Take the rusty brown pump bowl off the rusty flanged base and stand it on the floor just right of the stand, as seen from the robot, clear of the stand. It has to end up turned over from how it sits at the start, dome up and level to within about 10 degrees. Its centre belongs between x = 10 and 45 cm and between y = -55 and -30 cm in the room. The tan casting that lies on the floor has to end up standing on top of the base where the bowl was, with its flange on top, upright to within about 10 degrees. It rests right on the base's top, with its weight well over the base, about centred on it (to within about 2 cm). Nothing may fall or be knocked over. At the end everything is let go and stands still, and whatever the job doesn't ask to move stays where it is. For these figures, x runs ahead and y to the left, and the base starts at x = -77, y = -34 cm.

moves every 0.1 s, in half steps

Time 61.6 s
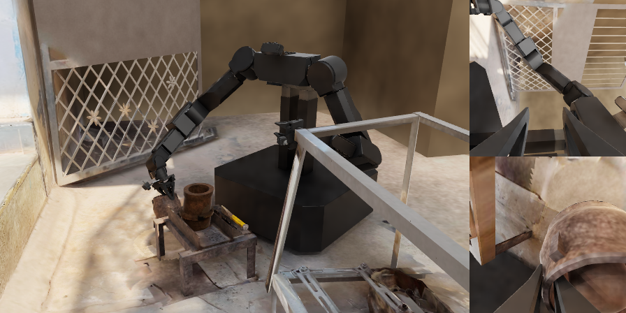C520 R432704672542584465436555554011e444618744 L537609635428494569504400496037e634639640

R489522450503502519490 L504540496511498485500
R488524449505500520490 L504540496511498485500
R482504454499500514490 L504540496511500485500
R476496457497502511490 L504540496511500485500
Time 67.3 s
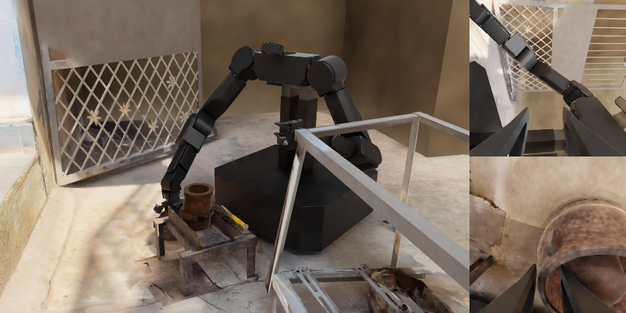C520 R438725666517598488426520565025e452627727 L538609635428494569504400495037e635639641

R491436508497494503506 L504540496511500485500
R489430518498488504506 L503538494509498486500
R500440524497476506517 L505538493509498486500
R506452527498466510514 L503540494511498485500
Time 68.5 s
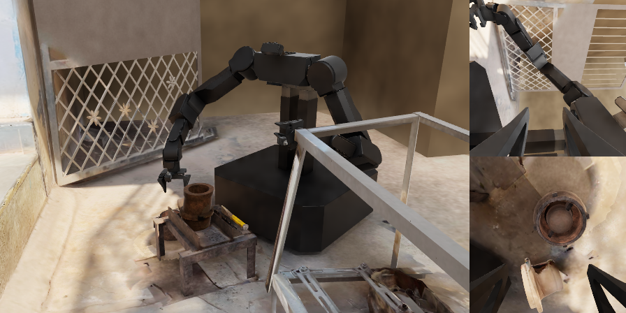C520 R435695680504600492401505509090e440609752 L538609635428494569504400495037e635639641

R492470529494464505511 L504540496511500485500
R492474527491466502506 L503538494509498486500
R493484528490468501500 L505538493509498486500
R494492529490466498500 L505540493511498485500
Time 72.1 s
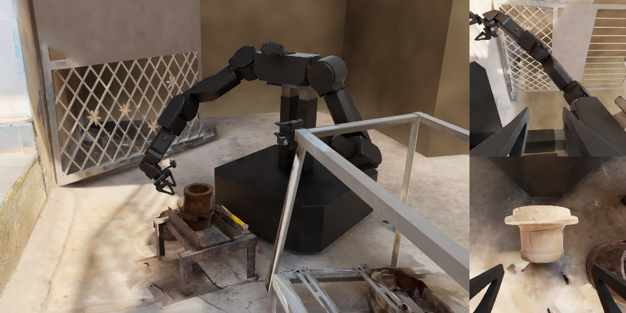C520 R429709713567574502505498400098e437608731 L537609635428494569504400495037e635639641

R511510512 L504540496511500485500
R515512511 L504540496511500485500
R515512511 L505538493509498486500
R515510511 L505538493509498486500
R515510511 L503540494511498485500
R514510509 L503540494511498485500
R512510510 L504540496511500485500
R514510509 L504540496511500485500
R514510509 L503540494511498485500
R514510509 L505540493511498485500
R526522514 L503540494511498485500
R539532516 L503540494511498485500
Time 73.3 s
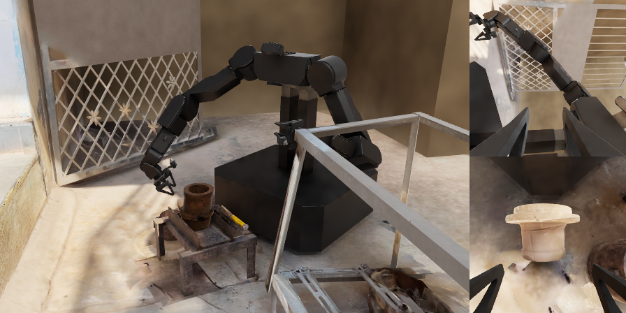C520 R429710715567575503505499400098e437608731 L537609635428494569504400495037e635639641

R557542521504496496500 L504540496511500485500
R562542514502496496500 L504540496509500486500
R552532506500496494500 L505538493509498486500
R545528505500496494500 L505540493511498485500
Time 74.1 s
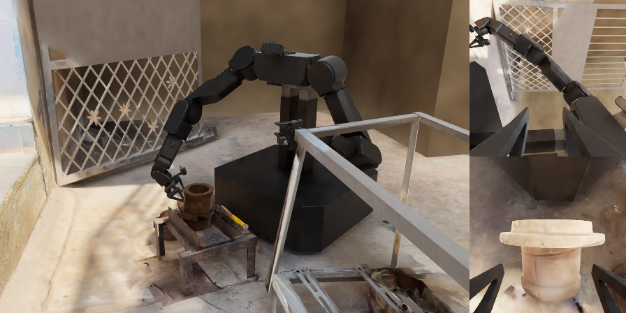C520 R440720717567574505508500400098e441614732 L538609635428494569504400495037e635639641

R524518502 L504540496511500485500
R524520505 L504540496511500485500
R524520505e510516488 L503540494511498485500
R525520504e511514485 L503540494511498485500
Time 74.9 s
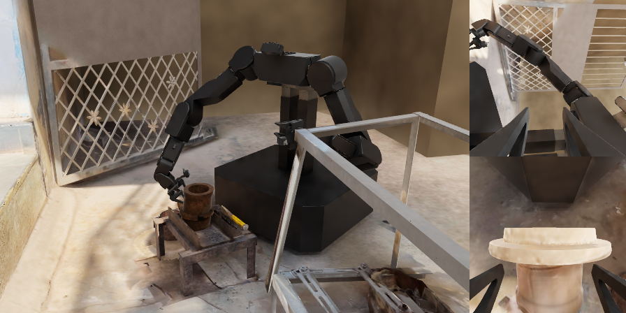C520 R444723717567574504506499400098e442616730 L537609635428494569504400495037e635639641

R506506503 L503540494511498485500
R507506502 L503540494511498485500
R508506503 L504540496511500485500
R510506502 L504540496511500485500
R510506502 L505540493511498485500
R510506502 L505538493511498485500
R510506502 L503540494511498485500
R510504502 L504540496509500486500
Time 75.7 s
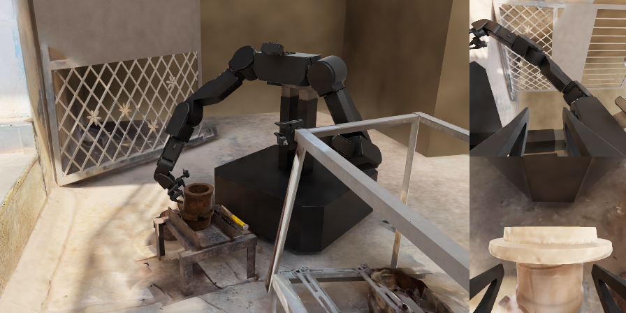C520 R444723717567574504506500400098e442616730 L538609635428494569504400495037e635639641

R508504503 L504540496509500486500
R507504502 L505540493511498485500
R506504503 L503540492511498485500
R506504503 L503540494511498485500
R514510501503498494500 L503540494511498485500
R523516498505498493500 L503540494511498485500
R527526500 L503540494511498485500
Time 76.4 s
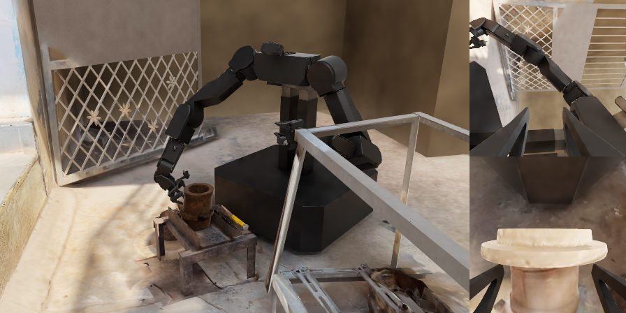C520 R445724715569572505507500400098e444618728 L537609635428494569504400495037e635639641

R531528513 L503540494511498485500
R528526518 L504540496511500485500
R525524515 L504540496511500485500
R519518509 L503538494509498486500
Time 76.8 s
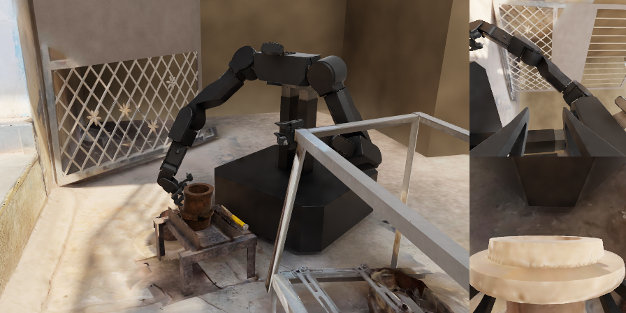C520 R449727716569572506507501400098e446621727 L537609635428494569504400495037e635639641

R521516508 L505540493511498485500
R521514508 L503540494511498485500
R524514508 L503540494511498485500
R527514505 L504540496511500485500
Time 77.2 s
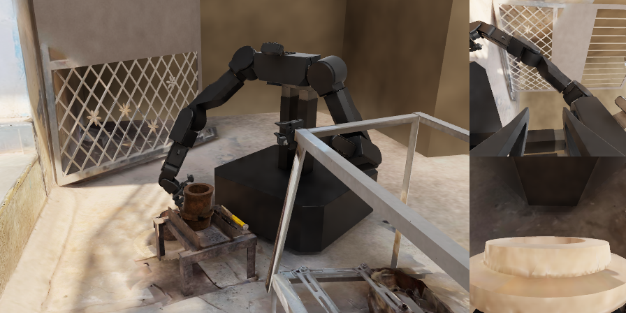C520 R449728717569573506507501400098e447622726 L537609635428494569504400495037e635639641

R532516506 L504540496509500486500
R535516506 L503540494511498485500
R532512506 L503540492511498485500
R531510504500498494500 L505538493509498486500
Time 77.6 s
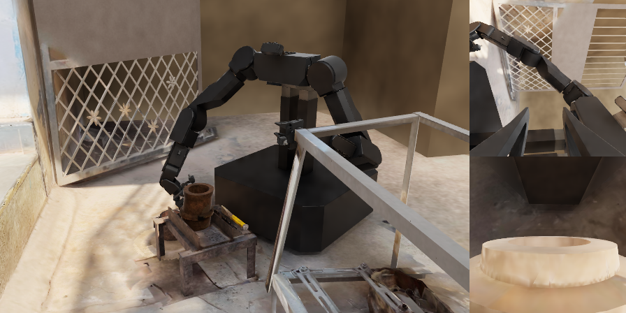C520 R450730717567574506507501400098e447622727 L538609635428494569504400495037e635639641

R530508503500498494460 L503540494511498485500
R531508504499498493460 L503540494511498485500
R531508504500498492460 L503540494511498485500
R531508507502500493460 L503540494511498485500
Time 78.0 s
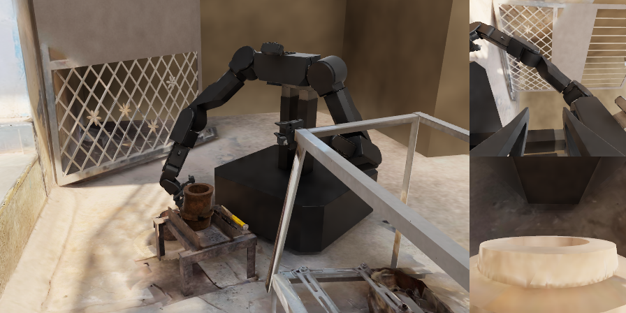C520 R450730717567574505507501400092e447622727 L538609635428494569504400495037e635639641

R529508506502500493460 L504540496511500485500
R529508506502498493490 L504540496511500485500
R529508506500498494490 L503540494511498485500
R531508504500498494490 L505540493511498485500
R531508504502498493490 L503540494509498486500
R531506504500498492490 L503540494511498485500
R531508504500498494490 L503540494511498485500
R529508506502498493490 L504540496511500485500
R531508504500498492490 L504540496511500485500
R531508504500498494490 L503540494511498485500
R529508506502498493490 L505538493511498485500
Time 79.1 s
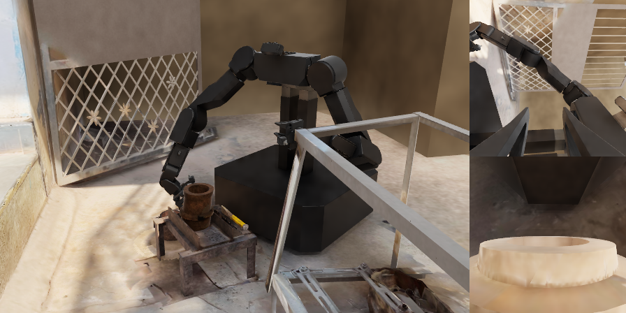C520 R450730717567574505507501400092e447622727 L538609635428494569504400495037e635639641

R531506504500498492490 L503540494511498485500
R529508506500498494490 L503540494509498486500
R529508506500498494490 L504540496509500486500
R514490498 L504540496511500485500
R496472490499500496490 L505540493511498485500
R502444485496500496490 L505540493511498485500
R501418483495500494490 L503540494511498485500
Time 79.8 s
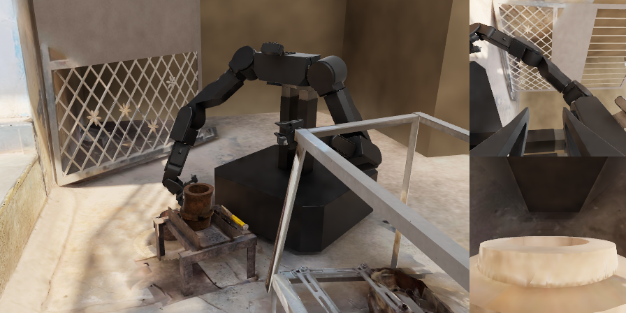C520 R454727718568573507507503400092e444619730 L538609635428494569504400495037e635639641

R485386478491508487490 L503540494511498485500
R477376469489516485490 L503540494511498485500
R488372454487522480490 L503540494511498485500
R501370442484524474490 L504540496511500485500
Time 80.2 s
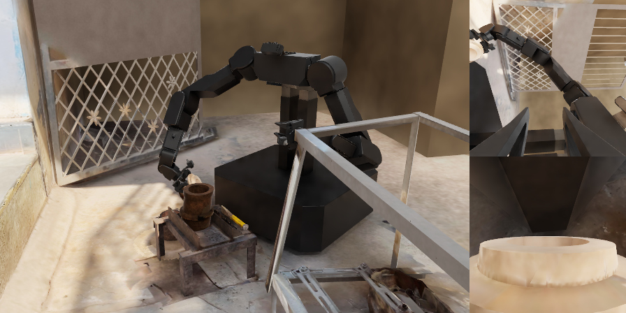C520 R453708717576565497493503400092e436605742 L538609635428494569504400495037e635639641

R506374429480524472490 L504540496511500485500
R502376422477526475490 L503538494509498486500
R495376426480528478490 L505538493509498486500
R494372432480528478490 L505540493511498485500
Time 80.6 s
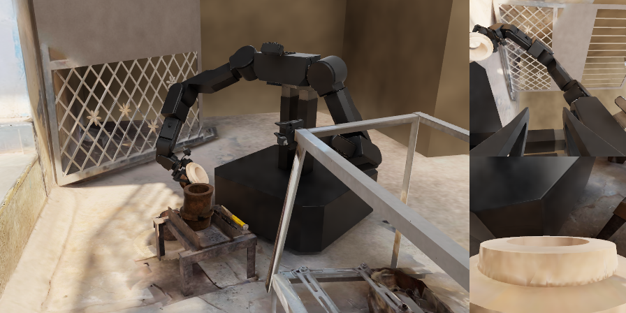C520 R455690708583551477473500404092e433597750 L538609635428494569504400495037e635639641

R494372432480526478490 L503540494511498485500
R497370429477526478490 L503540494511498485500
R499372422474526478490 L503540494511498485500
R499370419471524478490 L504540496511500485500
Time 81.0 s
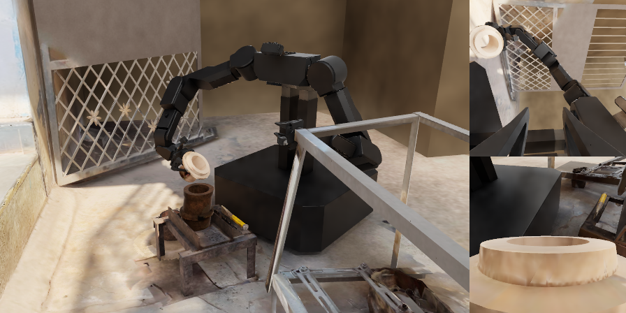C520 R456673699582537456453501412092e433590757 L538609635428494569504400495037e635639641

R501376418470522479490 L504540496511500485500
R502376417470524479490 L503540494511498485500
R507380415468524480490 L503538494509498486500
R512382418467522479490 L503540494509498486500
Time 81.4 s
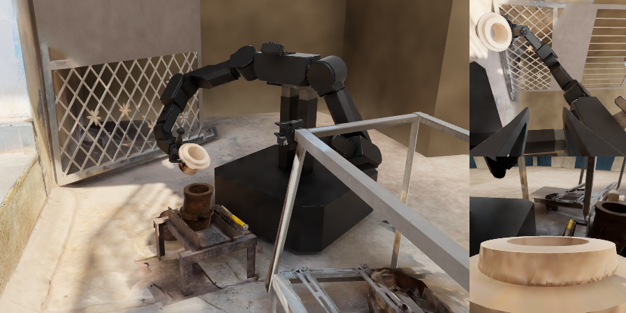C520 R456657685575521437436498423092e433588761 L538609635428494569504400495037e635639641

R518390421467520479490 L503540494511498485500
R519392420465520480490e509512516 L503540494511500485500
R519392414463520480490e509520510 L504540496511500485500
R521388407460520480490 L505540493511498485500
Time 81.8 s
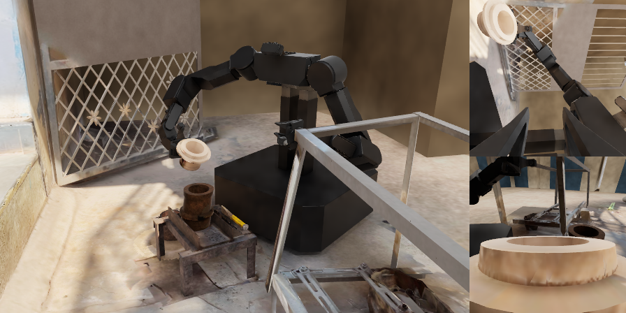C520 R457648673562506422422498438092e435591763 L538609635428494569504400495037e635639641

R525386403458518481490 L505538493511498485500
R534378404456518478490 L505540493511498485500
R536378407457516480490 L503540494511498485500
R536378410457514483490 L503540494511498485500
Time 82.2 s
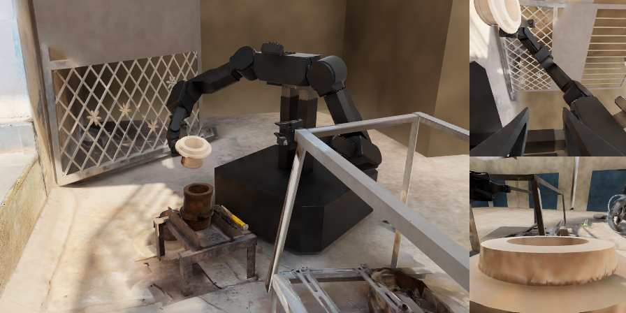C520 R459639657546488412411498454092e436597760 L537609635428494569504400495037e634639641

R532384411458512484490 L504540496509500486500
R532388414460510486490 L504540496509500486500
R527398429465506489490 L503540494511498485500
R528404430466504490490 L503540492509498483500
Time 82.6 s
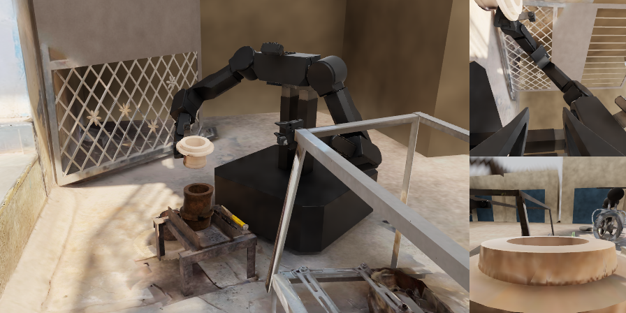C520 R462634643535476409407499464092e438606753 L538609635428494569504400495037e634639641

R523410425466506493490 L505540493511498485500
R518410434466504493490 L505540493511498485500
R514416433469502496490e515538448 L503540494511498485500
R506422424470506497490e517536441 L503540494511498485500
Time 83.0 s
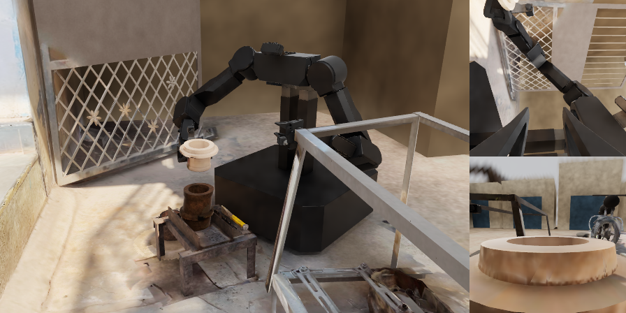C520 R466633633532471410406499467092e440612745 L538609635428494569504400495037e635639641

R500422438471506494490 L503540494511498485500
R507422439472502496490 L504540496511500485500
R507418431470504497490 L504540496511500485500
R507414437472502499490 L503530492506498489500
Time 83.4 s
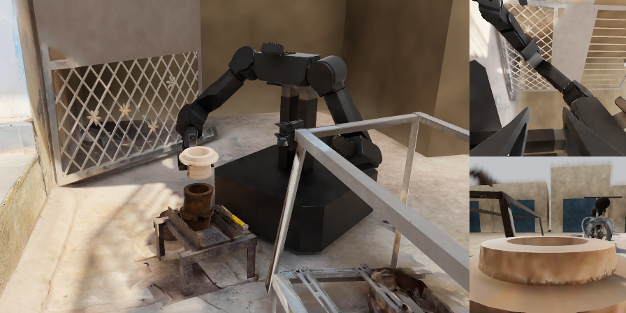C520 R467637621525467409404501473092e445620735 L538610635428494569503400494037e635639641

R508412438470500500490 L503530492506498489500
R503414435469502501490 L503530492506498489500
R500434438473502500490 L503530492506498489500
R502446458476498500490 L503530492506498489500
